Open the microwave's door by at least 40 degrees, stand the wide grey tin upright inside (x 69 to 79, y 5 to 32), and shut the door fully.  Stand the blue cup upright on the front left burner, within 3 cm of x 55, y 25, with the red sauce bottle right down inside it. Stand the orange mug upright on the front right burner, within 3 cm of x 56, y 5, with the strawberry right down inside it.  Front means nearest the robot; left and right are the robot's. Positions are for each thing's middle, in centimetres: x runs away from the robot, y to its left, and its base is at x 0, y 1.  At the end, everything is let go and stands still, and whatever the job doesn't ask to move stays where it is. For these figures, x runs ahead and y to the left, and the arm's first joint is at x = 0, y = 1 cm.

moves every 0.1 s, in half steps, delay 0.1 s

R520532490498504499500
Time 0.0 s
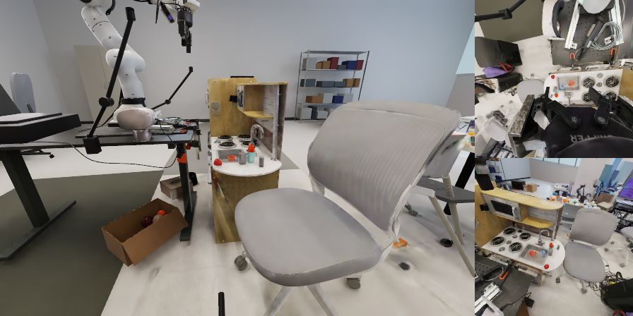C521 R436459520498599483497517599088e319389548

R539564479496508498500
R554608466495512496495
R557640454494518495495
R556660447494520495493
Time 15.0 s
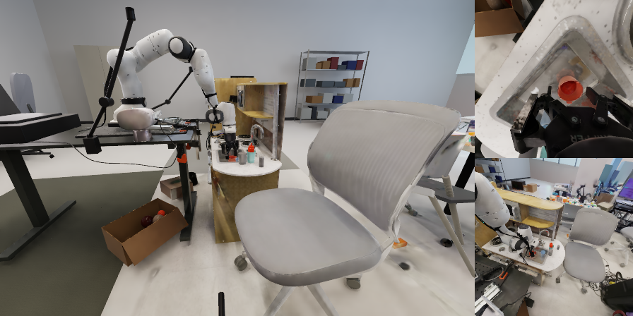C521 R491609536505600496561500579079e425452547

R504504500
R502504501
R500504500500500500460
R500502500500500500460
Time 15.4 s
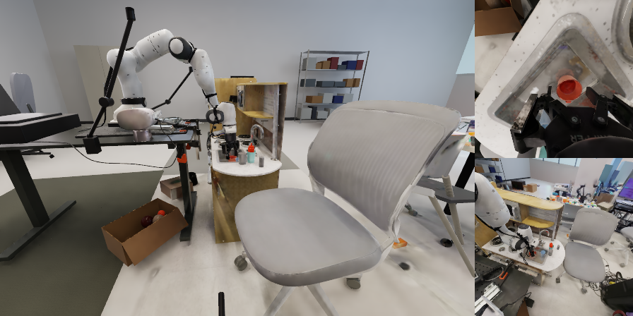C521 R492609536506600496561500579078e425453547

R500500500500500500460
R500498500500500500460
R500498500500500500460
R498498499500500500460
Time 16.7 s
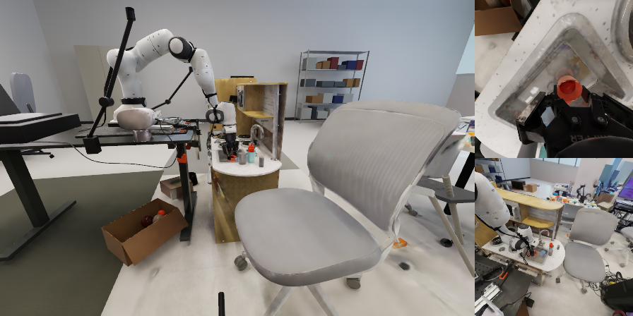C521 R492608536506600496561500579057e425451547

R476354526499494502490
R469338547500490504490
R455344589499478506490
R444354622498468508490
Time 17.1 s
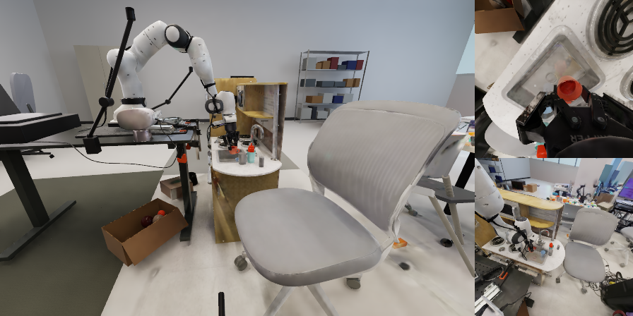C521 R494594538509600496559498581057e422439547

R437384647497460507490
R432412656497456507490
R440466640497458507490
R452510619495462506490
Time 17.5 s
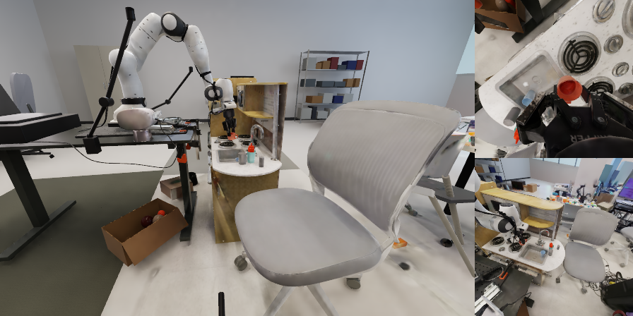C521 R490576559509600499544497590057e414424556

R467550579495470506490
R482576551494478504490
R497578521495486502490
R511572505496492498490
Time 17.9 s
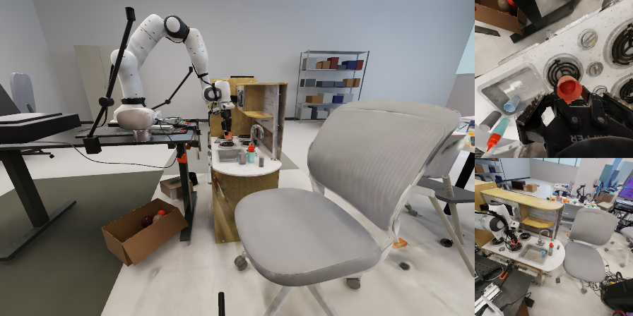C521 R483579576506600500528499596057e413424563

R505548494496496498490
R497526492
R497510492
R502500492
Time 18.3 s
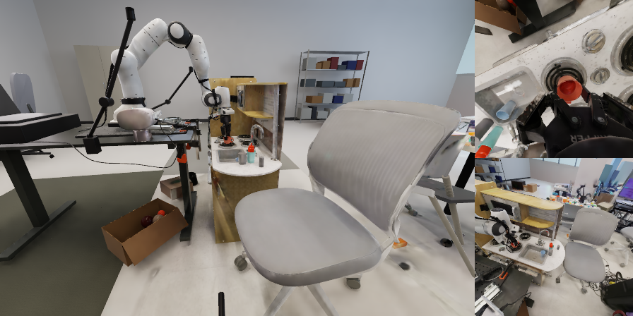C521 R482588577505600500526499597057e416431565

R502498492
R502498492
R501498494497498496520
R498498495498500499520
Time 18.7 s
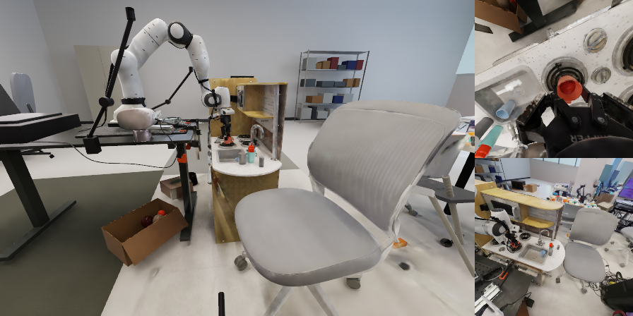C521 R483588576506600499525499597057e417431565

R496500498498500499520
R495500502498502499512
R496500503
R496498503
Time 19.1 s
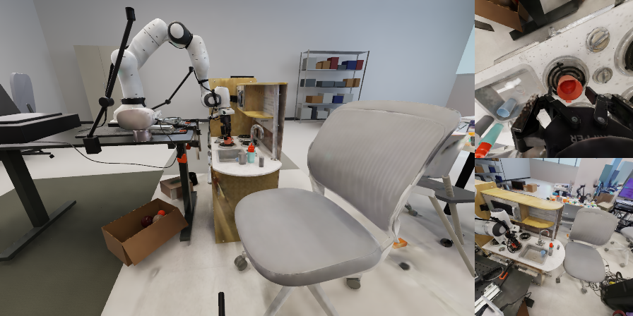C521 R482588576507600498524500597077e416431565

hold
hold
hold
hold
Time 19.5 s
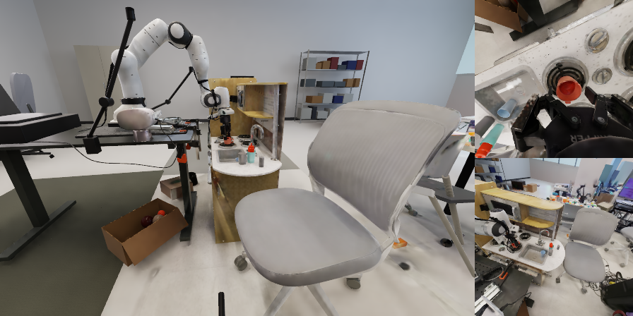C521 R482588576507600498525500597076e416431566

hold
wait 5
R490472498
R480444495
R488412483501498498500
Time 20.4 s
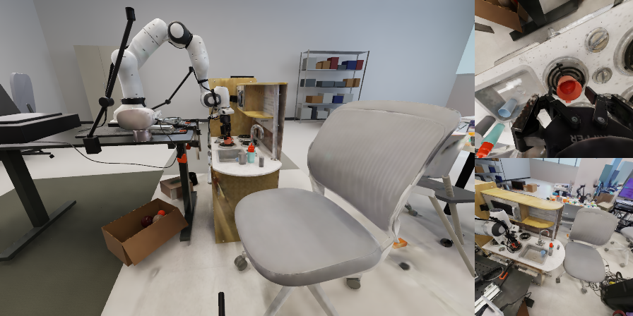C521 R482587576507600498525500597076e415429565

R495390473
R517384437501494494495
R529386403500490491495
R543412363499486488492
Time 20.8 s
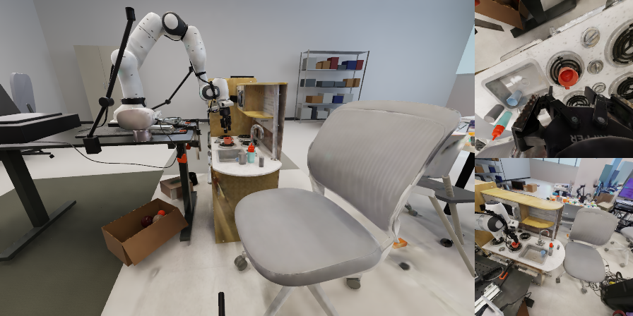C521 R484573572512599499525498597073e411420562

R551436341498484486500
R557464334498482486493
R561484339499480484500
R568500344499478484494
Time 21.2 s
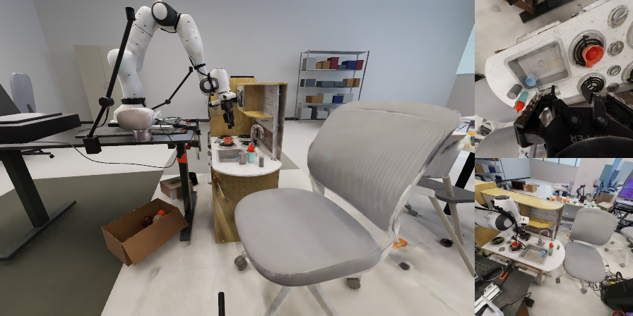C521 R492562548520598497520499598064e407414549

R581508348498478486500
R596520351499480488495
R608532352500480491500
R616544358501480498500
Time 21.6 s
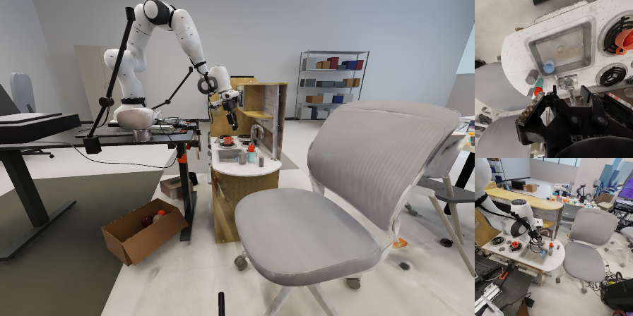C521 R500560523527596497512499599058e408417534

R622554361501482503500
R610554386500484504500
R598552410502486505500
R571544449502488505500
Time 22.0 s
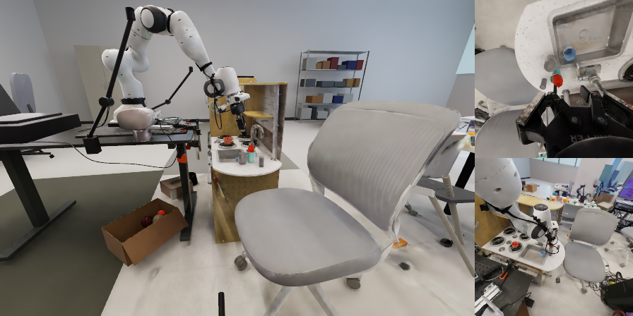C521 R513563503527596498506501600057e411427521

R549534477503492504500
R532526493503494504500
R520520501503494504500
R514518498503494504500
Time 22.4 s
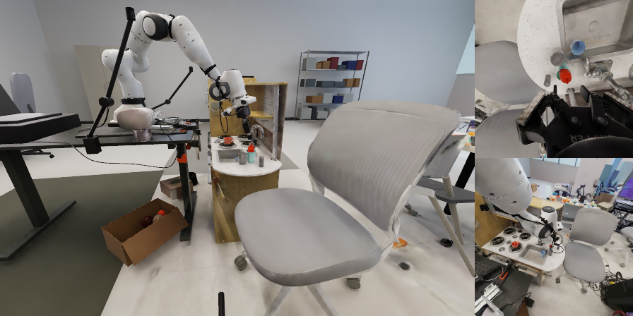C521 R518566498526596498504501600057e413434518

R512516497503494504500
R511514496
R509510495
R506506496
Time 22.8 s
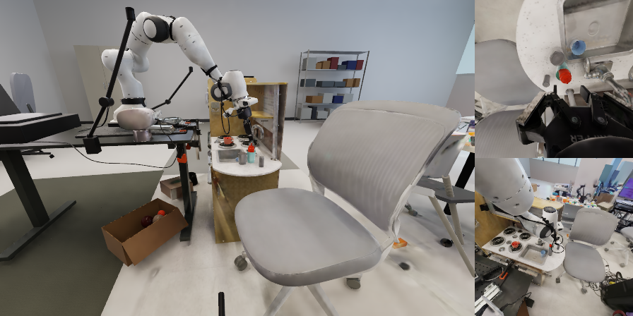C521 R520567498525597499502500600057e414436517

hold
hold
R498496504
R498496504
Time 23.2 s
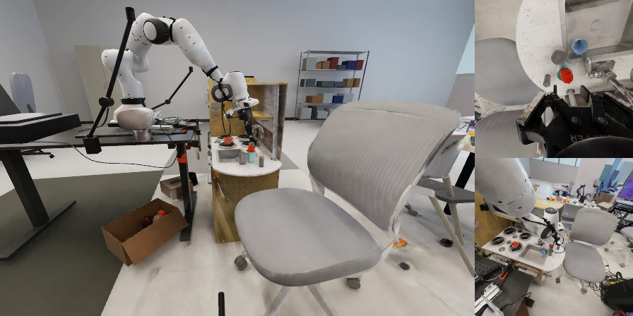C521 R521568498525597500501500600057e414437516

R496496503
R496496503
R497496501
R496496500
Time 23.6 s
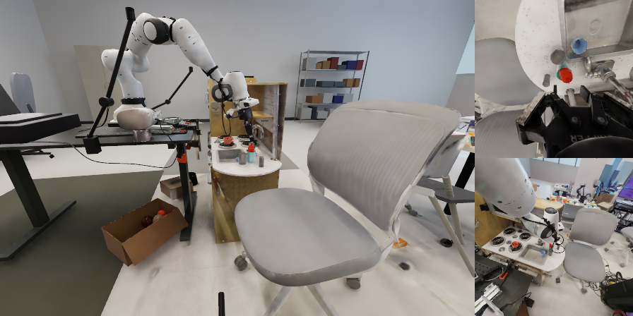C521 R521568498525597500502500600057e414437516

R496498500
R496498500
R496498500
R496498500
R496498500
R496498500
R496498500
R496498500
R505526498
R516554494
R519566493
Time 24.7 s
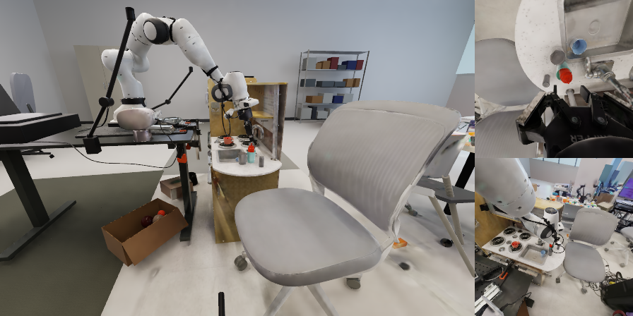C521 R520569498525597500502499600057e414438516

R521574492
R513560495
R505540498
R510524498496500494500
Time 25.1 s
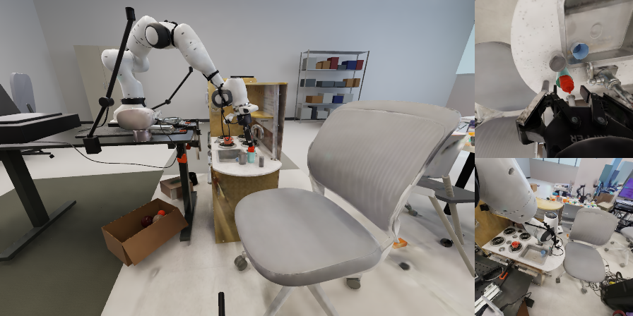C521 R519576498522597501502498600057e416442516

R515512496496500494500
R517510497496500494500
R515510496496500494500
R515510496496500494500
R516510494496500494500
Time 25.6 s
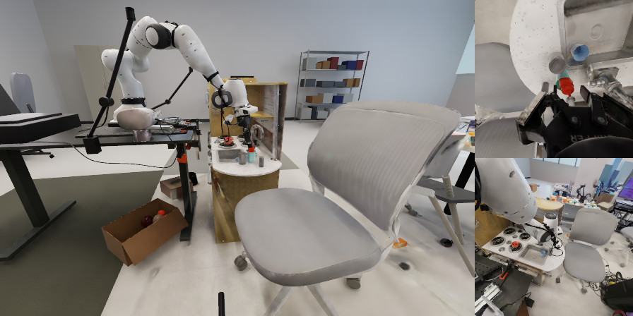C521 R518577499522597501501499600057e416443516

R514512498498500495500
R512512499
R510510498499502497460
R509506495499502497460
